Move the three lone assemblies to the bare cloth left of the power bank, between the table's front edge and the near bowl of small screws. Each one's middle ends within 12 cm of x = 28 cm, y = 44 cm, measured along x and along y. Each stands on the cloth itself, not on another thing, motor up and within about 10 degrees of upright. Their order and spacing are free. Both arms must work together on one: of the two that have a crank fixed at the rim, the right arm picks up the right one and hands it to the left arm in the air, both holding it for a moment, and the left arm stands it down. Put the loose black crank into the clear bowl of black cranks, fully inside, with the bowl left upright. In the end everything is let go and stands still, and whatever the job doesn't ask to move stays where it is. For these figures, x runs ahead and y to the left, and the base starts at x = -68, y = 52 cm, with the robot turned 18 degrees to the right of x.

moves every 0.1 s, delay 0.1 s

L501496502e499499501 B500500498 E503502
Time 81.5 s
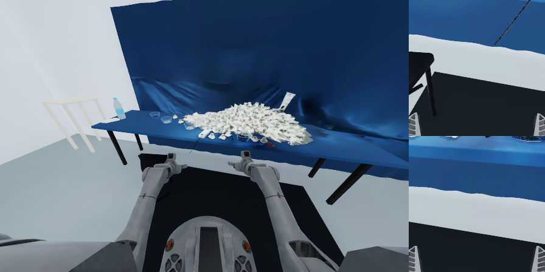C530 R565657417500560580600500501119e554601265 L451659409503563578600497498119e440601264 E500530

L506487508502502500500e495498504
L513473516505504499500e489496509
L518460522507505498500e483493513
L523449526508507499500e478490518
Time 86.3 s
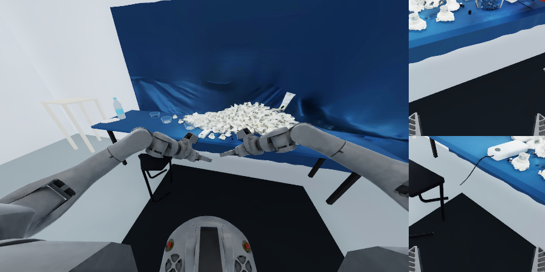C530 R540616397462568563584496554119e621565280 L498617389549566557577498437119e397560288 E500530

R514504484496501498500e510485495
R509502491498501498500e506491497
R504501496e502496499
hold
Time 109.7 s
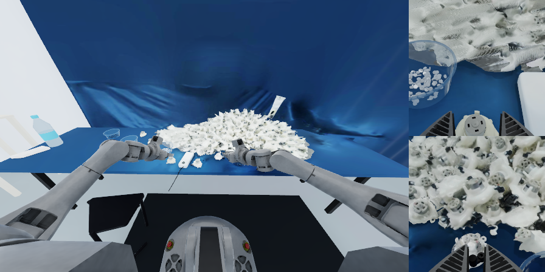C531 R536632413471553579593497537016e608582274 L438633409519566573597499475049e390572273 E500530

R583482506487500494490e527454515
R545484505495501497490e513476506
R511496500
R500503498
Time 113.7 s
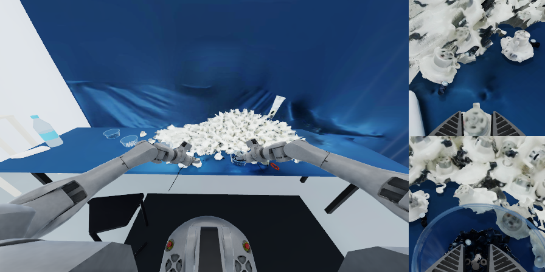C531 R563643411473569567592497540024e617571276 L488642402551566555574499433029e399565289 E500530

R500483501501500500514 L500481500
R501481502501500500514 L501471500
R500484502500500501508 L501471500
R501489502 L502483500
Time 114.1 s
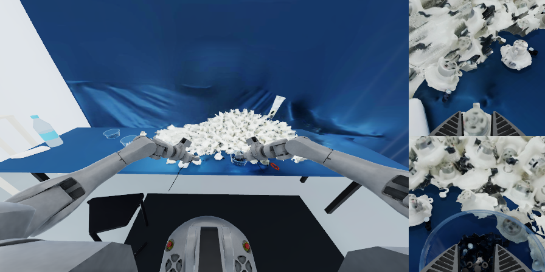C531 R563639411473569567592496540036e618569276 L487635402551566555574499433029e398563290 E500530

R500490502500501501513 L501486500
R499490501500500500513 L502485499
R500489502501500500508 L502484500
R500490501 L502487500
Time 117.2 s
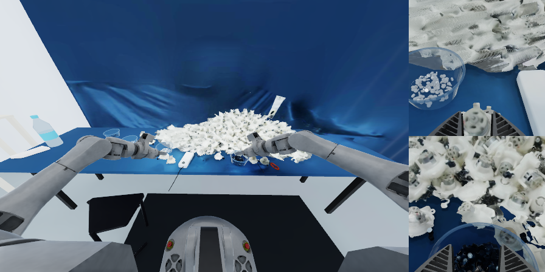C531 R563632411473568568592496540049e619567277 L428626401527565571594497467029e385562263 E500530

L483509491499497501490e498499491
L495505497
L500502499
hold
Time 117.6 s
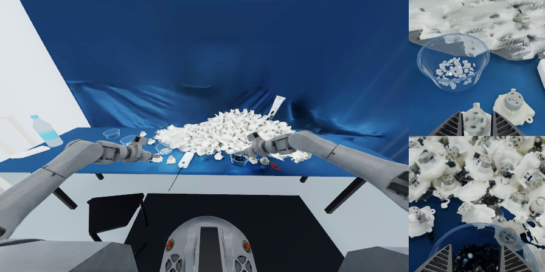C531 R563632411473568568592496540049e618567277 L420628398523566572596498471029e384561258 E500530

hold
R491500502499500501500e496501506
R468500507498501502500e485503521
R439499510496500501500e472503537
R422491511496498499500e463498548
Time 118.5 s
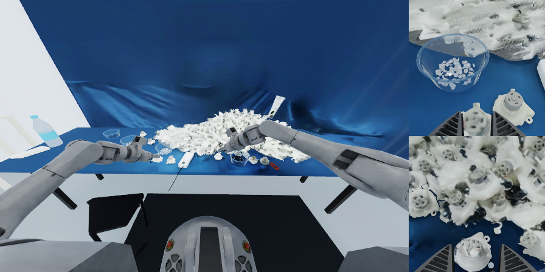C531 R532630418474573563591497541049e602567298 L419629401523566572596498471029e382562262 E500530

R500503498
R499503498
R499503498
R499503498
R500502499
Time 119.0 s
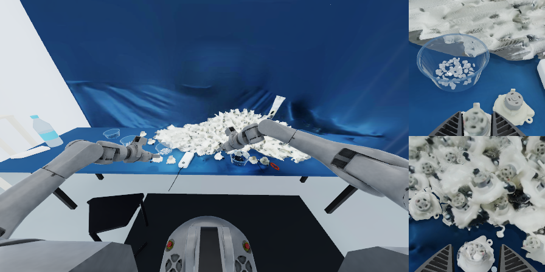C531 R532629416473573563591497542049e603566297 L420628398523566572596498471029e384561258 E500530

hold
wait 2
R498512503 L500510500
R496523507 L500520501
R494529509 L499528500
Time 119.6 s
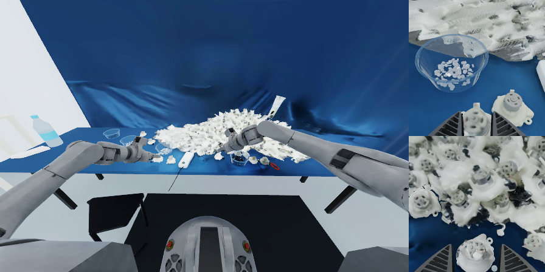C531 R531633416474573563591497542049e602567297 L421630398523565572596498471029e384562258 E500530

R493529509 L499527501
R494523508 L498523500
R495517506 L498518500
R496510505 L497513500
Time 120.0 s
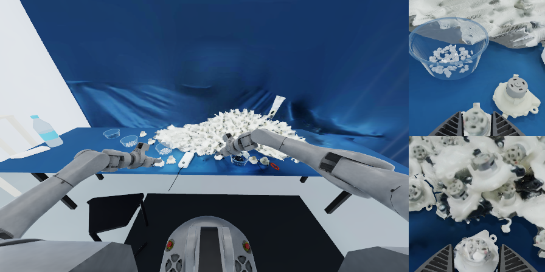C531 R530643420474574562591497542049e598570298 L421639399523565572596498471029e385565259 E500530

R497507503 L498510500
R499503502500500500460 L498506500499500501521
R500502501500500500460 L498504499499501501521
R500501501500500500469 L497501500500500501520
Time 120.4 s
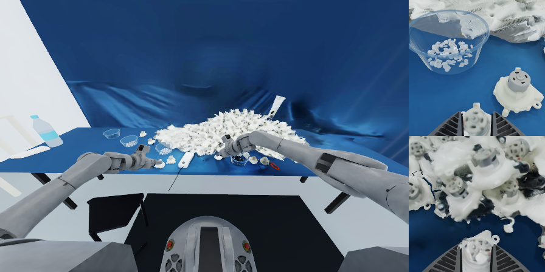C531 R529645421474574562591497542030e596571298 L421642399524566572596497471037e386566259 E500530

R500500501500500500471 L497502500500500501505
R500500500500500500471 L497502500
R500501500500500500471 L497501500
L498501500
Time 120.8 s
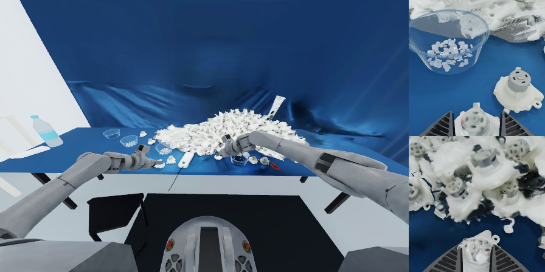C531 R529645421474574562591497542030e596571299 L421642399524566572596497471049e386565259 E500530

R500497500 L499496498
R500494500 L499490497
R500483500 L499489496500500500516
R500474501 L501493495499500500516
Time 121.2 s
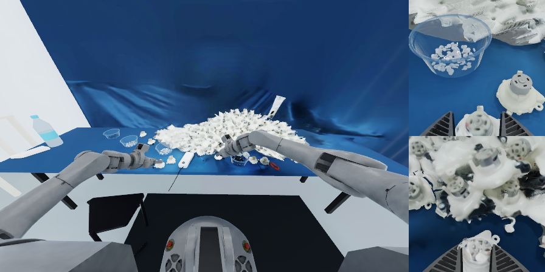C531 R529645420474574562591497542030e596571299 L420640399523566572596499471049e385565259 E500530

R501471504 L501496495499500500509
R501476503 L502496497
R501482503 L502498497
R500490502 L501495497499500499516
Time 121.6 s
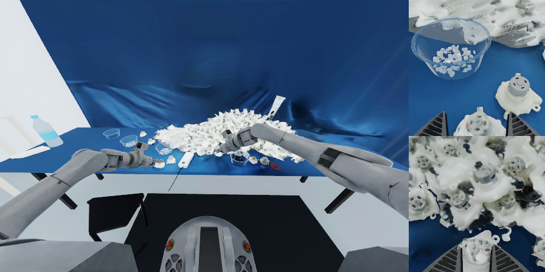C531 R529636420474574562591497542030e597568300 L420637398522566572596499471064e385564258 E500530

R500494502 L501492496499500499516
R500496501 L501492496500500500509
R500496501 L502497497
R500496501 L502499496499500499516
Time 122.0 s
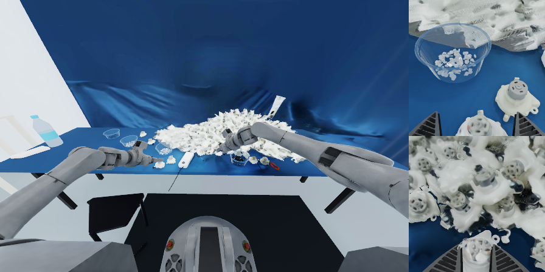C531 R529635420474574562591497542030e597567300 L419634397522566572596499471079e384563257 E500530

R500496502 L501497497499500499516
R500498501 L501495497499500499509
R500498501 L502495497
L501495497
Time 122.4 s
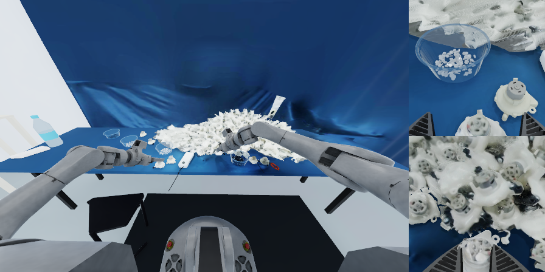C531 R529635420474574562591497542030e598567300 L419633396522566572596499471093e384562257 E500530

L501497497
L502500498
L502501498
L502500498
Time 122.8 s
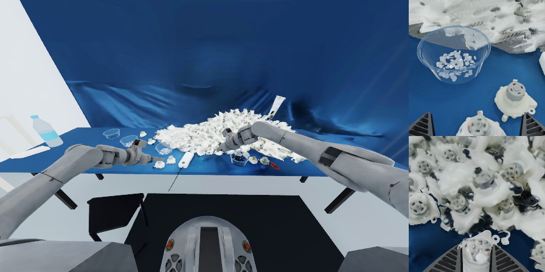C531 R529634421474574562591497542030e598567300 L419632396522566572596499471094e384562256 E500530

L502500498
L502500498
hold
hold
hold
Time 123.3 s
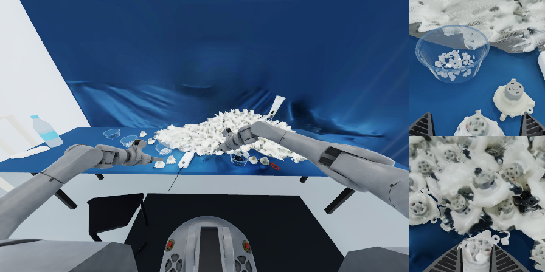C531 R529634421474574562591497542030e597566301 L420632396523566571596498471094e384562256 E500530

hold
R487495498500496500490e499496504
R456482492501486501490e495485513
R424471481501476502490e491474521
R418463475502472500490e489465525
R433465473502473498490e489463523
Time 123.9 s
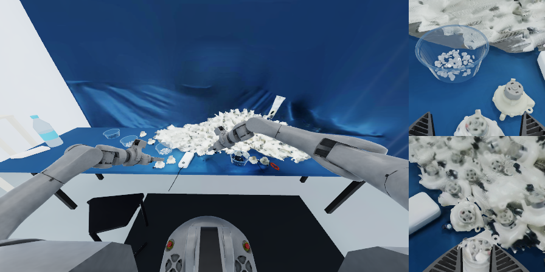C531 R508628415459573554579499561030e596560306 L420632396523566571596498471094e384562256 E500530

R460474481502482498490e493472515
R485487494501493499490e497487507
R496497499
R499502499
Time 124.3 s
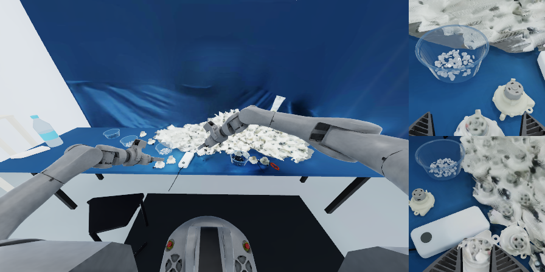C531 R493620409450573546565498576030e593551311 L420632396523566571596498471094e384562256 E500530

R500503498
R500503498
R500502499
hold
hold
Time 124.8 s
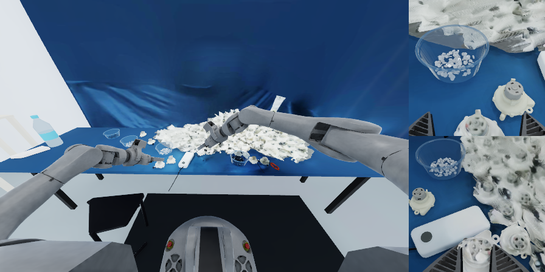C531 R493620408450574545565498576030e593551311 L420632396523566571596498471094e384562257 E500530

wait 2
L508499504501502499500e500500502
L528494514504507497500e502501510
L553486525508513494500e504502519
L571475531511519492500e506502526
L583469528513523491500e508501531
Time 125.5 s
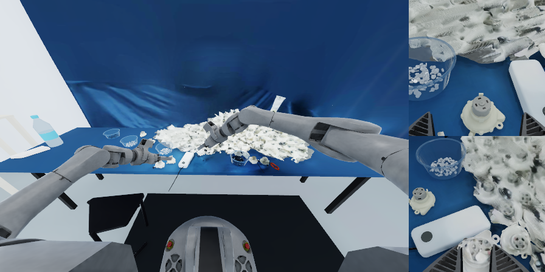C531 R493620408450574545565497576030e593551311 L432632399534562571592494461094e384562260 E500530

L587465519514526493500e509499533
L582467507513527495500e509496532
L571472497512526497500e508495529
L552478493510521499500e507494523
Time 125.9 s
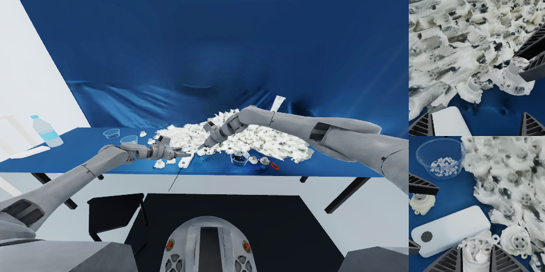C531 R493620408450574545565497576030e593551311 L472623402568546557567493426094e388562273 E500530

L530485495507513500500e504496514
L510491500504505501500e502498506
L501497502
hold
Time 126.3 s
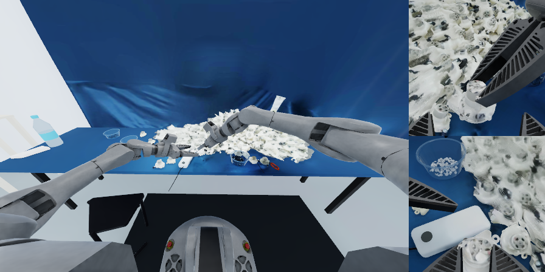C531 R493620408450574545565497576030e593551311 L483618399577541549555498416094e390561278 E500530

hold
hold
hold
hold
hold
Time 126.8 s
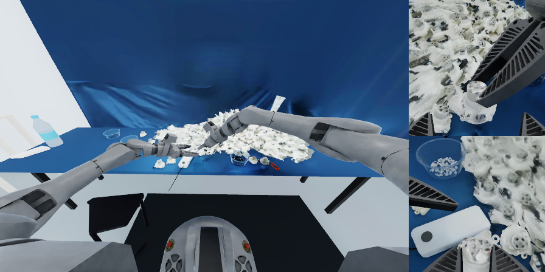C531 R493620408450574545565497576030e593551311 L483618400577541549554499416094e390561279 E500530

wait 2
L509506507
L515510513
L517507515
L513503514
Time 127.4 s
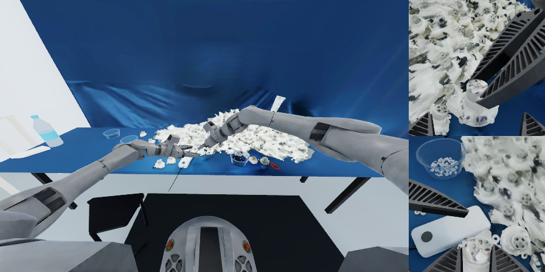C531 R493620408450574545565497576030e593551311 L485621402577542549554499416094e392563281 E500530

L511503511
L508502508
L506502506
L505502505
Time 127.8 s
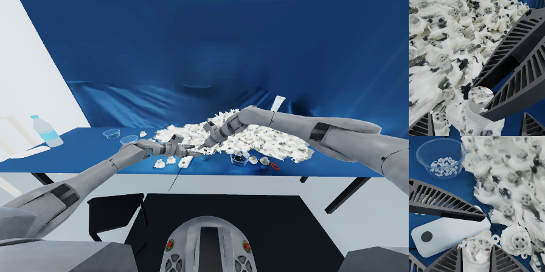C531 R493620408450574545565497576030e593551311 L490623406577541549554499416094e396565285 E500530

L505502504
L505502503
L504502503
L503502503
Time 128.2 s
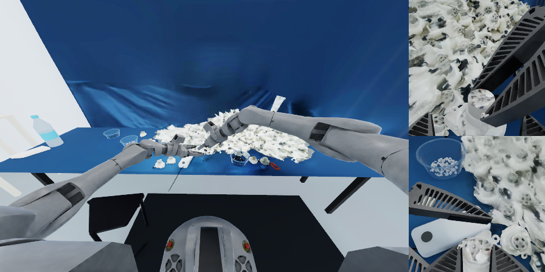C531 R493620408450574545565497576030e593551311 L492624407577541549554499416094e398566287 E500530

L503501504
L503501503
L502500502500500500493
L500500501500500500493
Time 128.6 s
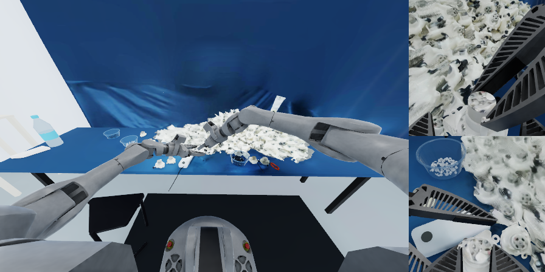C531 R493620408450574545565497576030e593551311 L493624408577541549554499416094e399566288 E500530

L500500500500500500486
L500501500500500500486
L500501500500500500486
L500501499500500500486
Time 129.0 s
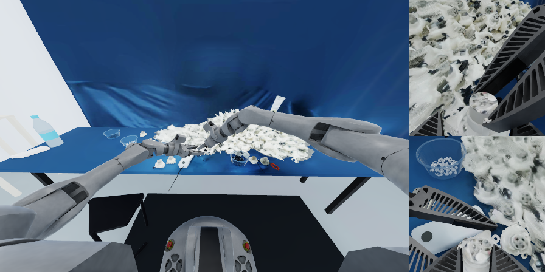C531 R493620408450574545565497576030e593551311 L493624409577541549554499416073e399566288 E500530

L501500499500500500486
L501500499500500500486
L501500499500500500493
L501500499500500500493
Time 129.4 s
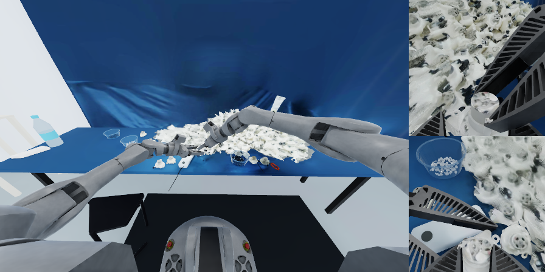C531 R493620408450574545565497576030e593551311 L493624409577541549554500416069e399566288 E500530

L501500499500500500493
hold
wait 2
R500500500500500500516
R500500500500500500516
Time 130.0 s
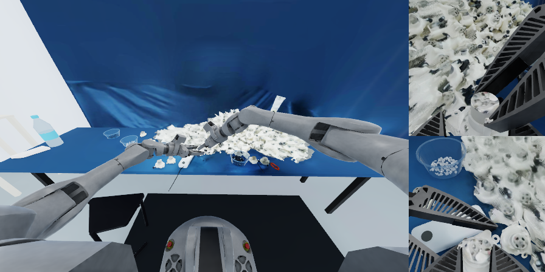C531 R493620408450574545565497576030e593551311 L493624409576541550554500416069e399566288 E500530

R499499500500500500516
R499500499500500500505
hold
hold
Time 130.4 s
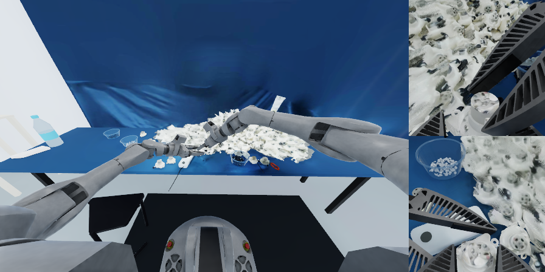C531 R493620409450574546565497576043e593551311 L494625408577541549554500416069e399567288 E500530

hold
R505490495
R510480491
R514474490
R516472492
R511482497
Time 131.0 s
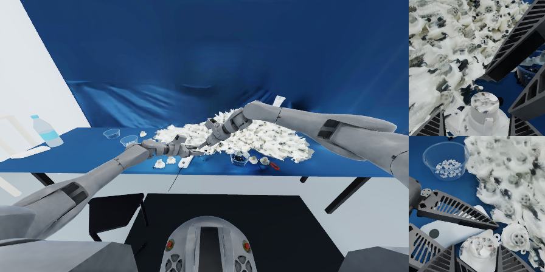C531 R495615405449574545564498577043e597549310 L493625408577541549554500416069e399567288 E500530

R506492501
R502498502
R501498502
R501498502
R501498502
R501498501
hold
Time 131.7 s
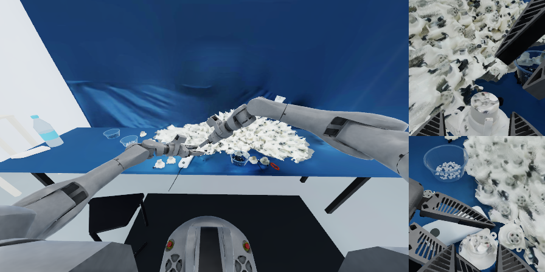C531 R498610404450574545565497576043e599547310 L493625408577541549554500416069e399567288 E500530

hold
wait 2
L494500502500498499490e499501497
L479501507500493498490e497505490
L458504512499487497490e493510479
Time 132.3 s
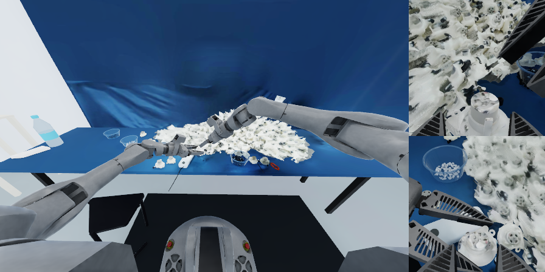C531 R498610404450574545565497576043e599547310 L491624410575540552557500418069e398567286 E500530

L437511512498481496490e491514469
L416519508498477496490e489515460
L399525500497474498490e488513454
L387526491496473499490e487509450
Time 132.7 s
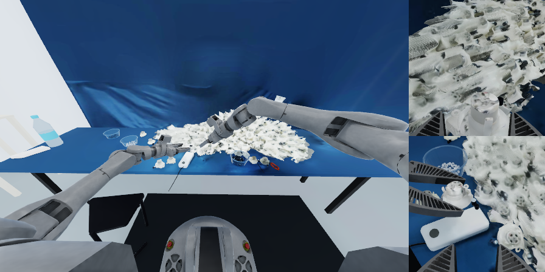C531 R498610404450574545565497576043e599547310 L461624418559536572578497438069e395571274 E500530

L383527480496474500490e488505450
L387526473496476502490e490501453
L401521469496479503490e492498459
L425515471497484503490e494497468
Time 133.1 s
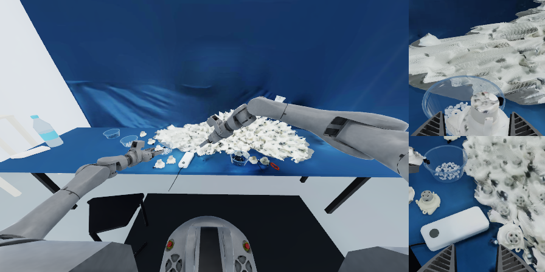C531 R498610404450574545565497576043e599547310 L418628415531538587594497467069e390573258 E500530

L457512479497491502490e496497480
L485508489498497500490e499499492
L499504496
L502502498
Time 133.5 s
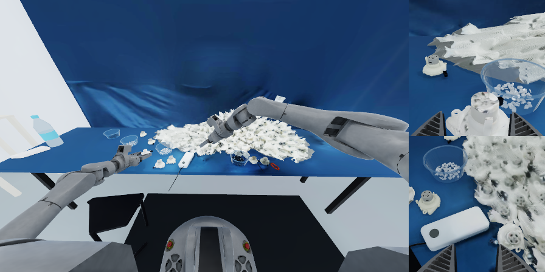C531 R498610404450574545565497576043e599547310 L396632408516541590598499483069e388572249 E500530

L502501499
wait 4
L501513500
L501525500
L500530501
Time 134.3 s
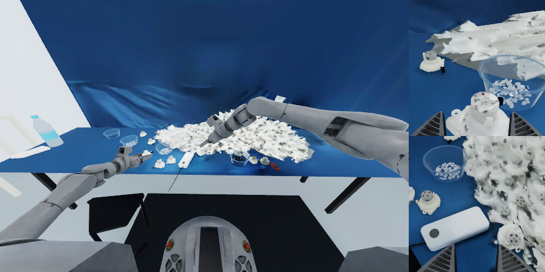C531 R498610404450574545565497576043e599547310 L397634407517541589598498482069e388573249 E500530

L499527503
L499521503
L498514503
L499509502
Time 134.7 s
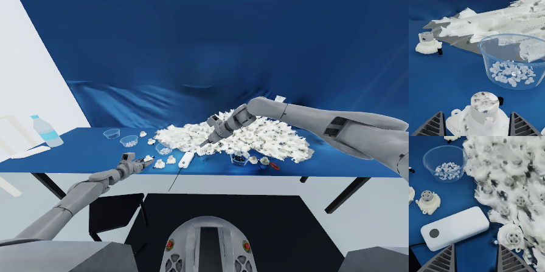C531 R498610404450574545565497576043e599547310 L398646407517542589598498482069e391577252 E500530

L499506501
L499502501500500502515
L499500502500500502515
L500500501500500501512
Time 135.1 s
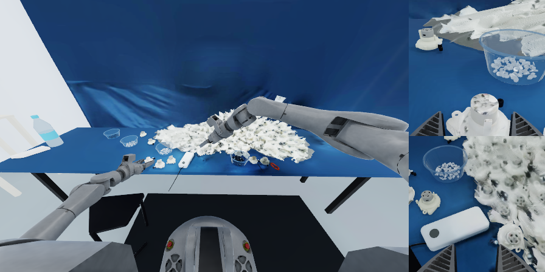C531 R498610404450574545565497576043e599547310 L397648407517541590598498483076e392578253 E500530

hold
hold
hold
hold
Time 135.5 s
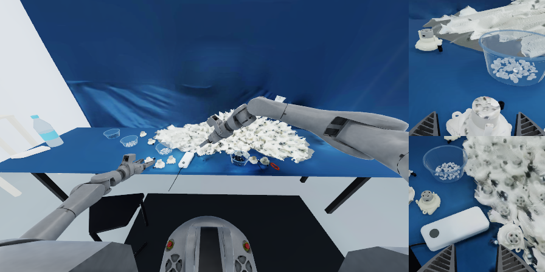C531 R498610404450574545565497576043e599547310 L397648407516541590598498483082e392578253 E500530

L499496500
L500491500
L498479495
L498472488
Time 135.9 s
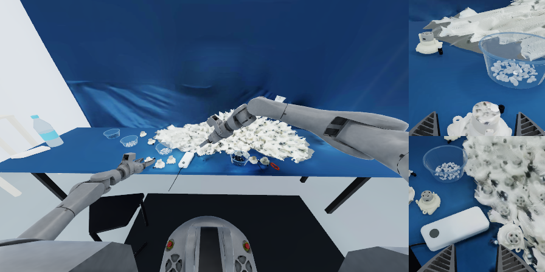C531 R498610404450574545565497576043e599547310 L397647408516542590598499483082e392577253 E500530

L499471484
L501474483
L502487489
L503499494
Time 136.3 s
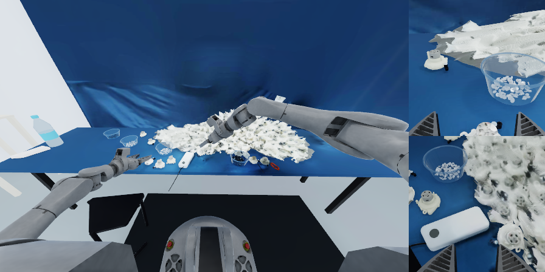C531 R498610404450574545565497576043e599547310 L396633403516541590599500483082e388572245 E500530

L501502498
hold
hold
hold
hold
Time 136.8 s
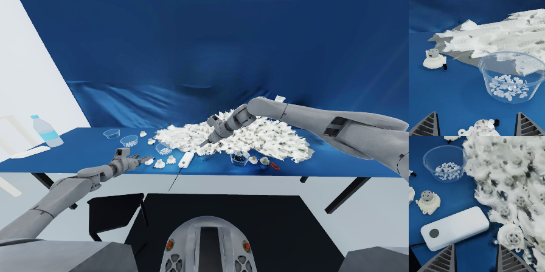C531 R498610404450574545565497576043e599547310 L396633402516541590598499483082e388572244 E500530

hold
hold
hold
hold
